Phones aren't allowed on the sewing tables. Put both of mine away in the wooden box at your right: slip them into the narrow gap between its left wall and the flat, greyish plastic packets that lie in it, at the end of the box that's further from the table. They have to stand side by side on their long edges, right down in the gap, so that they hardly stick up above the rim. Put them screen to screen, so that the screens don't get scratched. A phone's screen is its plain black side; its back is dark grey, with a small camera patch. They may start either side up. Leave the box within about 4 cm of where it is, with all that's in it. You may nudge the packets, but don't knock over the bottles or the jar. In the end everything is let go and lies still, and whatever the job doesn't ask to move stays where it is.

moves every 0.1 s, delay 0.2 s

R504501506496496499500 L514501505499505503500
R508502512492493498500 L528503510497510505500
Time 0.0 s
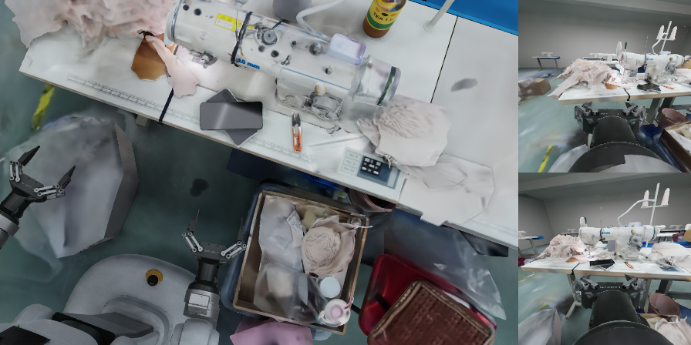C582 R480776269516529594598504482102e451749110 L381778303546531583588498452102e298746164

R512497514493493496500 L530500512498510505500
R511496514493492497500 L529502511497510505500
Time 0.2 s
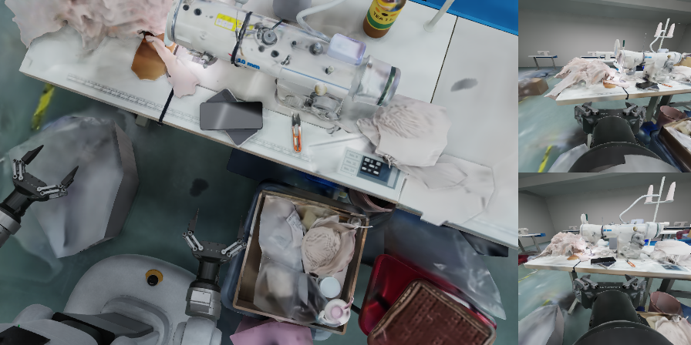C582 R481778271512536593599502487102e456750112 L386779305551535579584500446102e297749169

R511498515491491497500e549504522 L533504510496511506500
R513498514492493496500e548500521 L529502511498510505500e494511549
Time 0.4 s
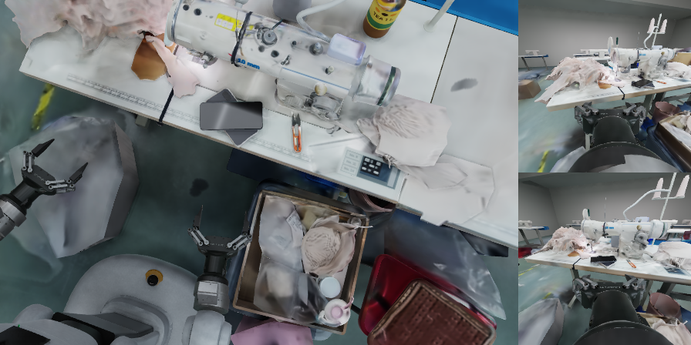C582 R482777273507540591600500492102e464752116 L392780307555539574580502440102e297752178

R511499514493492496500 L530502510498510505500e493507552
R509502515491491497500 L531506512496511507500
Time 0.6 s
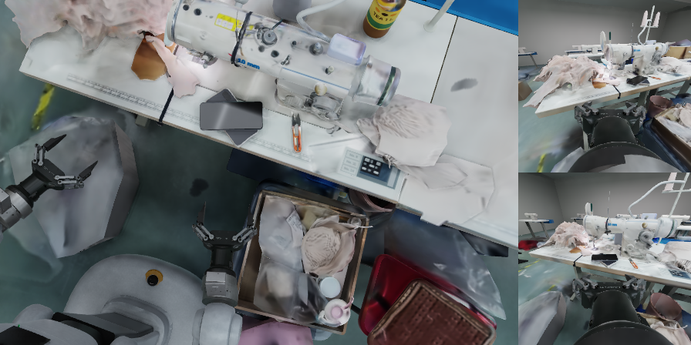C582 R485777276504546589600497497102e472752120 L399779309559542569575503434102e296755188

R512500514492493497500 L529502512497510506500
R511499514492493497500e574464524 L528503512497510505500
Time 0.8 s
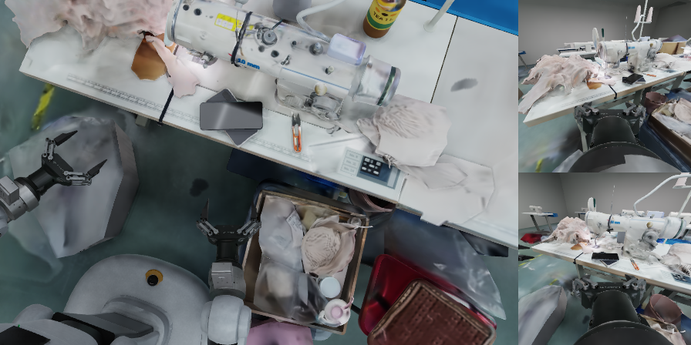C582 R486778279498552586600496504102e481752125 L405781311562547563569505428102e296756198

R511503514490491497500e588445527 L532505511497511506500e481476582
R514503512491491495500 L526504513498510506500
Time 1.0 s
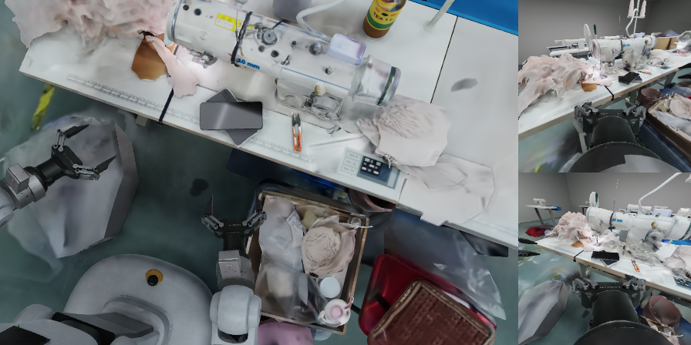C582 R487777282494555583600497509102e495746130 L411781313565550557564505423102e295755212

R515503512492492495500 L525506512498510507500
R511504513490492497500e549449536 L531508510496511507500e501462577
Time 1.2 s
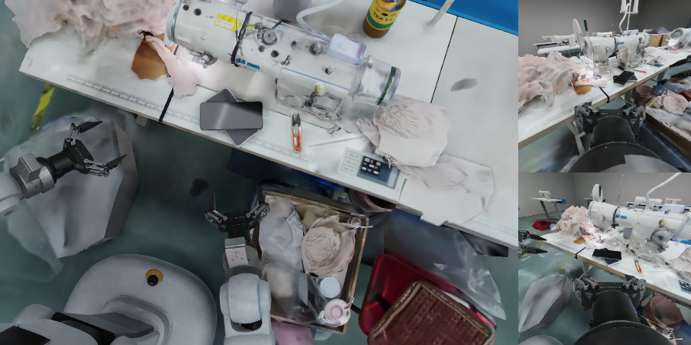C582 R490777285491561579599494516102e509737136 L417780316567553552558507419102e292751227

R514502512491493496500e542451535 L525504514498510507500e506463567
R518500513492493495500 L524505515498510507500
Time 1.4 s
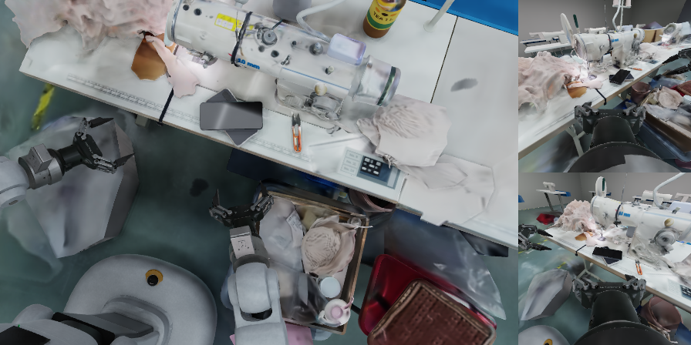C582 R490778287486566573597496523102e518728143 L425782316569558544550505414102e292744241

R513502514491492496500 L530507512497511507500
R516500514492493496500 L527505514498509506500
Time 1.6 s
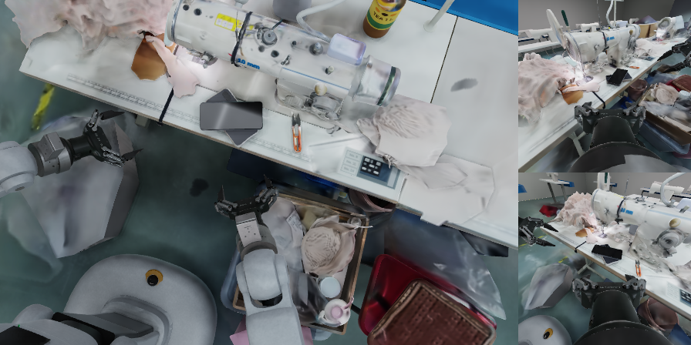C582 R492779289484571569596494529102e525718150 L430782319569562537543506410102e295737254

R516500513492493496500 L526506514497509506500e527468544
R516502514490492497500 L529507514496511507500e534466544
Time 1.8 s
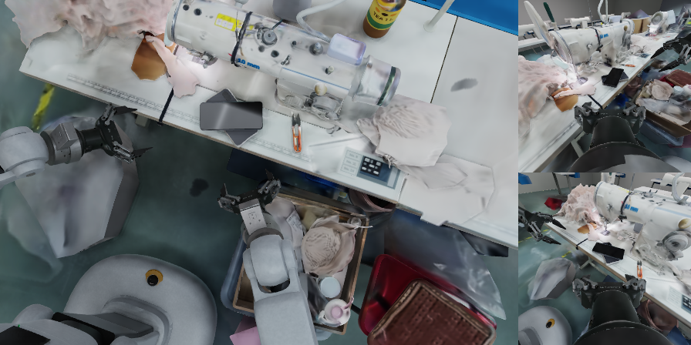C582 R494779292482575563594494534102e529711157 L436782321569565532536507407102e300731263

R515500514492493497500 L526503517498509506500
R516499516492493496500 L525505517498509507500
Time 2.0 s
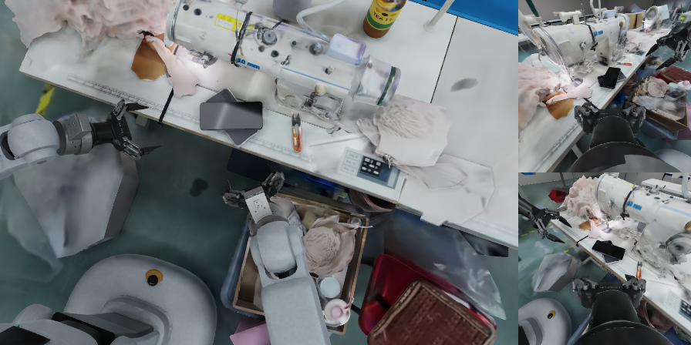C582 R496780294479580556591496541102e532704164 L443784322569569523527505404102e306726272

R512502513491493497500e502470540 L525508514497510507500e540474528
R514499515493494496500 L525502517498508506500
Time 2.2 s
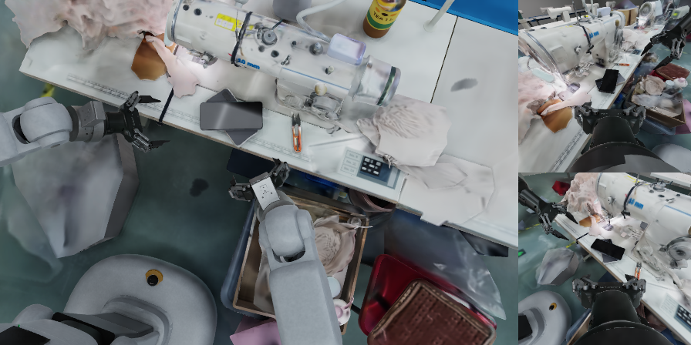C582 R498780296477583551589496546102e533697172 L448785324567572517520504402102e314720278

R510500510496496497500 L511504514499503504500
R507501507496497499500 L509504510499503503500
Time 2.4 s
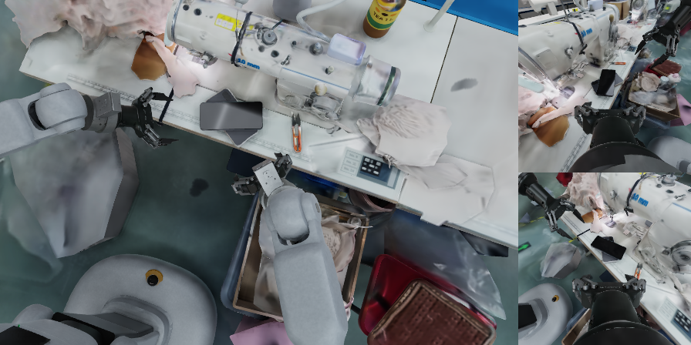C582 R500780299477586545586497550102e533693179 L454784327566575511513503401102e321716283

R506501506495497499500e498484520 L510505507498504503500e522477512
R507500507496497498500e497482521 L514500508499504503500e524474513
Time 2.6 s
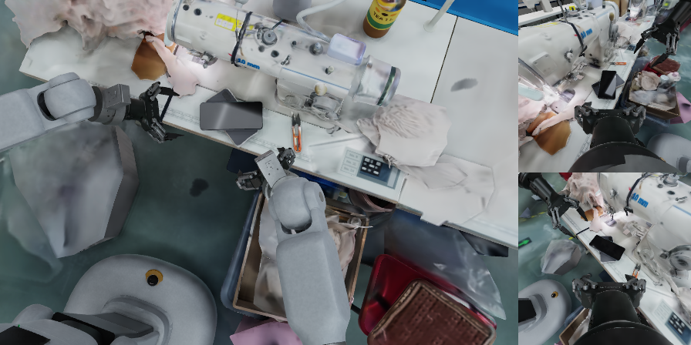C582 R501780300476588542585498553102e533691183 L455786328564576509511502401102e326713285

R506499506497497498500 L508502510500503503500
R505501504498498499500 L506504507500503502500
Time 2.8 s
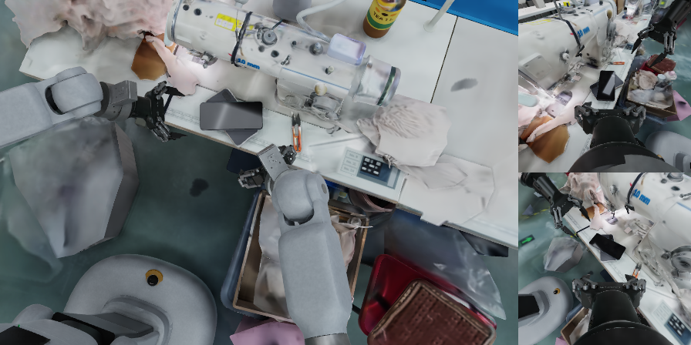C582 R502780301476589539584499555102e532688186 L459785329563577506507501400102e331709287

R504501505498498499500 L505503506500502502500
R503501504498498499500e496485514 L506501505500502502500e515483506
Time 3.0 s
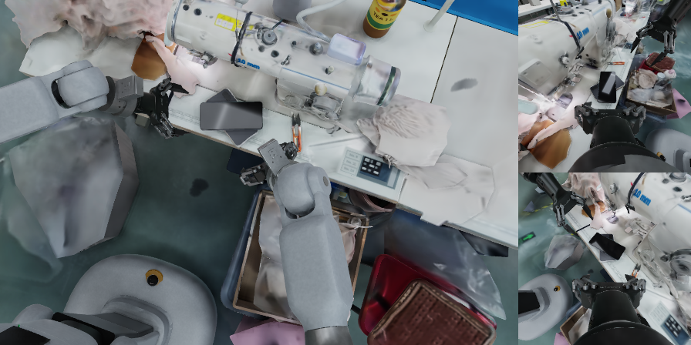C582 R503780302476590537583499556102e532687189 L461786330562578504505501400102e334707288

R503500504498498499500e496482515 L506500504499502501500e515481506
R506500503498498498500 L504501506500502502500
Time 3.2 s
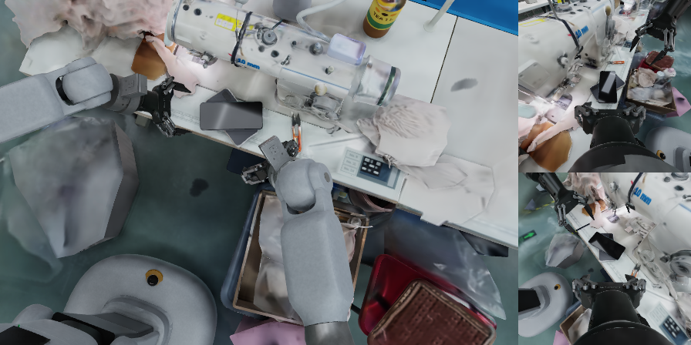C582 R503780303475590535582500557102e531685191 L462786330562579502503500400102e337705289

R504500503 L502502506
R501500502 L502501503
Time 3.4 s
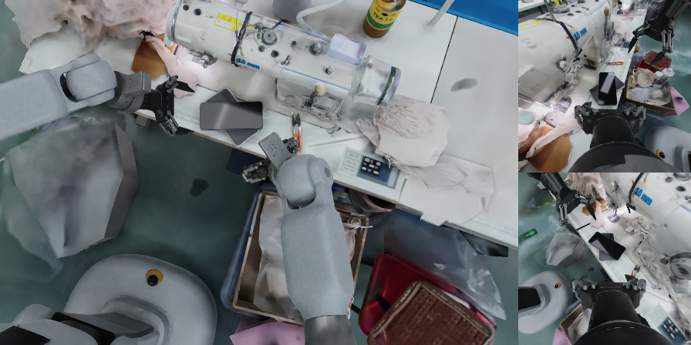C582 R504780303476591534581500558102e531682193 L463786331561579501502500400102e340702290

Re498493504 Le502495501
Re499493504 Le502495501
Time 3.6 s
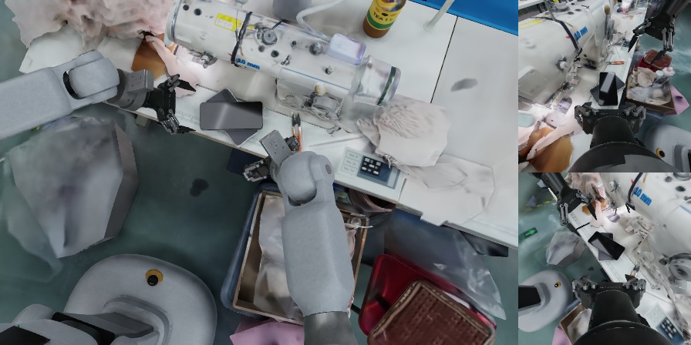C582 R504780304476591533581500558102e530681194 L464786331560580501501500400102e341701290

hold
hold
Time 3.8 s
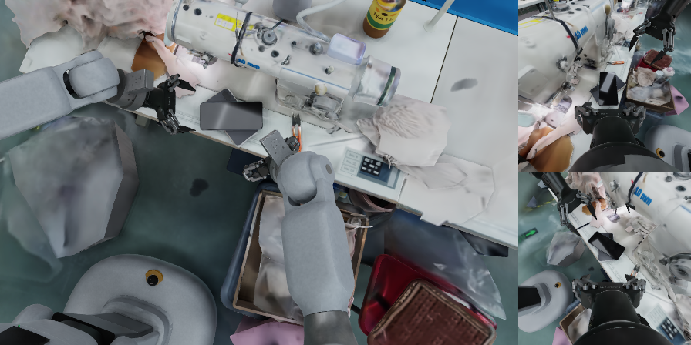C582 R504780304476591533581500558102e530681195 L464786331560580501501500400102e341701290

hold
hold
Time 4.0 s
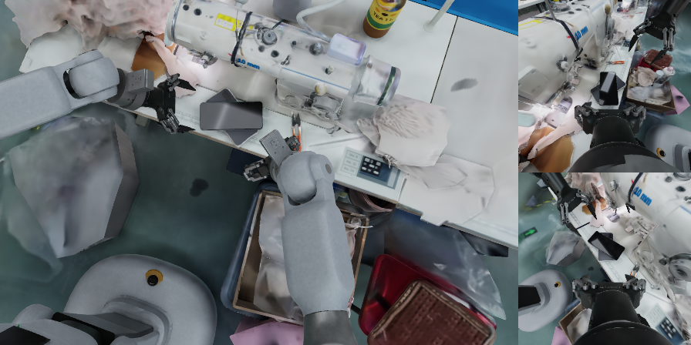C582 R504780304476591533581499559102e530680195 L464786332560580501501500400102e341701291

hold
hold
hold
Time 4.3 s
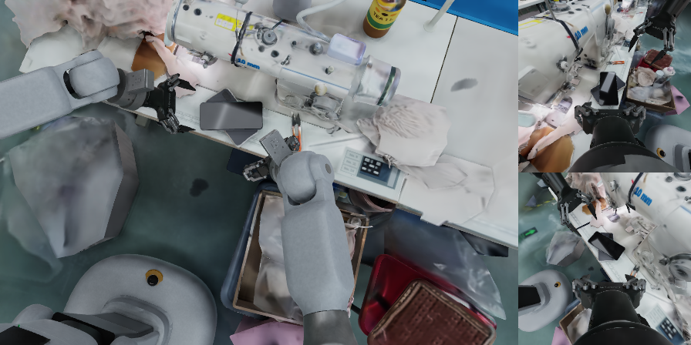C582 R504780304476591533581500559102e530680195 L464786332560580501501500400102e341701291

hold
L515503500500500500490
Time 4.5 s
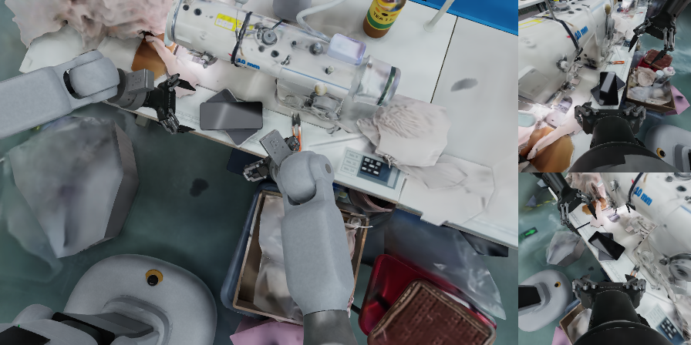C582 R504780304476591533581500559102e530680195 L464786332560580501501500400102e342701291

L529506499500500500490
L532507498499500500493
Re497488505 L528510501
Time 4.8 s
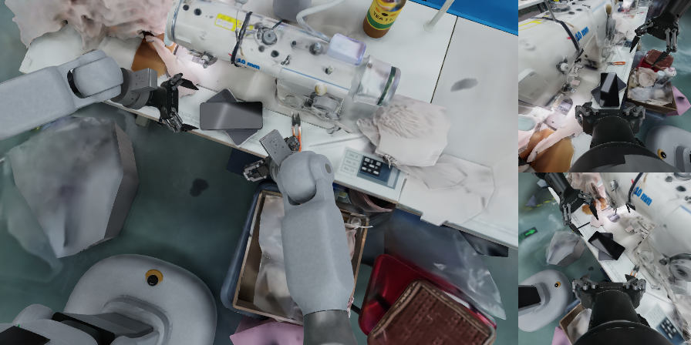C582 R504780304476591533581500559102e530680195 L470787331560580501501501400095e347701290

Re497485507 L529512505
R503500499 L523510501
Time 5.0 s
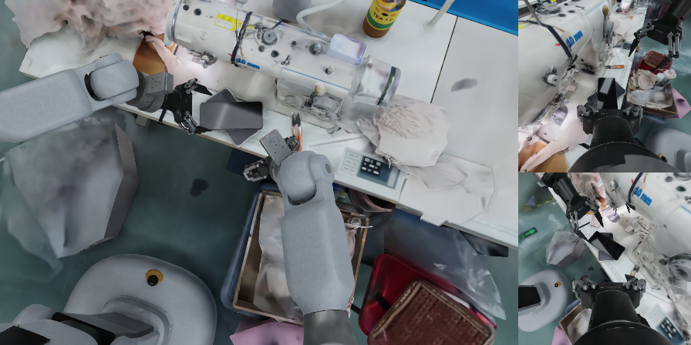C582 R503780304476591534581500558102e530678195 L476788331560580501501500400093e354702289

L518514503e526501494
L517520505e529504491
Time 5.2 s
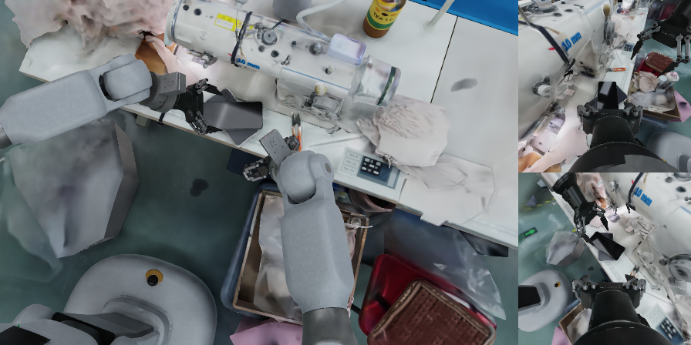C582 R504780304477591533581499559102e530677196 L483790330561579500501499400093e361703288

Re496485507 L514519502
Re495482508 L508515503
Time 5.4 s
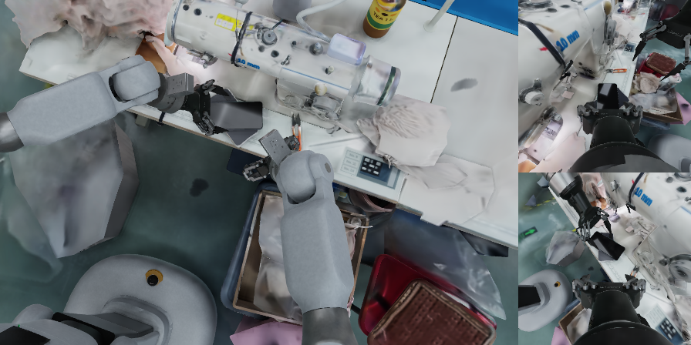C582 R504780304476591533581499559102e529676196 L486793331561580500501500400093e367704286

R502500500 L502510505
L501507502
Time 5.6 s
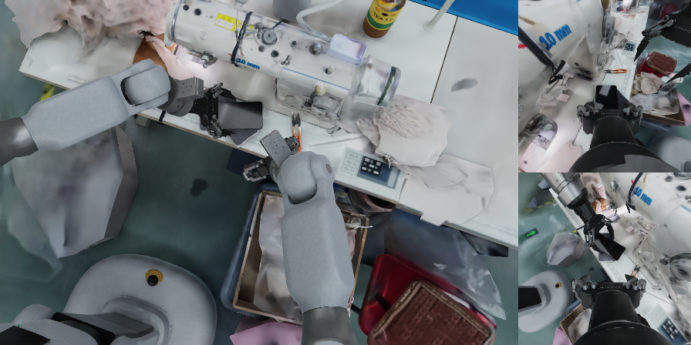C582 R504780304476591533581500559102e529674197 L489796331561580500501500400093e371705285

L500504501500499500460
Re497491505 L499502500500499500460
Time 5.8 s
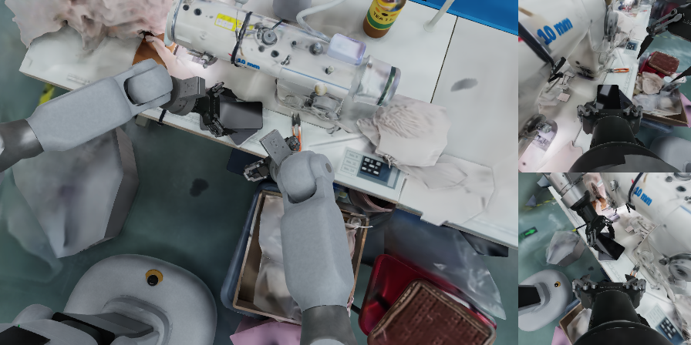C582 R504780304476591533581499559102e529673198 L489797332561580501502500400093e372706284

Re497492505 L499501499500500500460
L499501498500500500460
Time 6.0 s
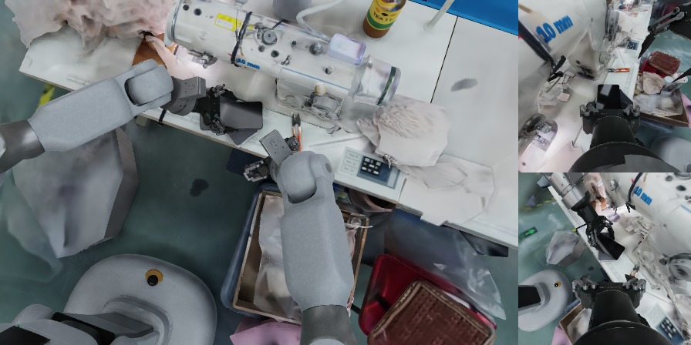C582 R504780304476591533581500558102e528672198 L489798332560580502502500400076e372706284

L500501499500500500460
L500501499500500500460
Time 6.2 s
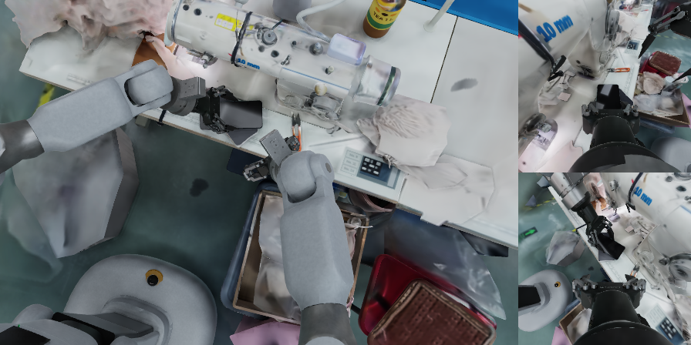C582 R504780304477591533581499559102e528671198 L489798332561580502502500400076e372706284

L498493499
L496486499
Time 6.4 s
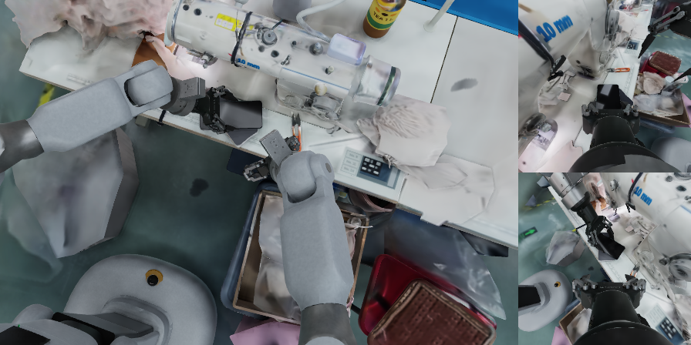C582 R504780304476591533581500559102e528671198 L489798332561580502503500400076e372706284

L484481499500502500490
Re496490506 L475478499500504499490
